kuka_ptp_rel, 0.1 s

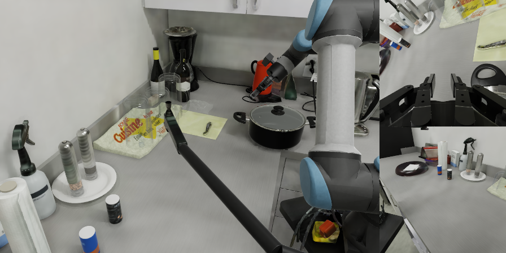R joints -259 -51 76 -77 -49 -95, 404 -517 225, 56 58 -59, 21 -79 -57, 26. Camera 274 667 754, 28 -81 -51, -94 -33 0

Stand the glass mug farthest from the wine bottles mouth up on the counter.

PTP_REL {A1 0.36, A2 0.36, A3 2.32, A4 3.64, A5 6.84, A6 -9.40}
GRIP(25.9)
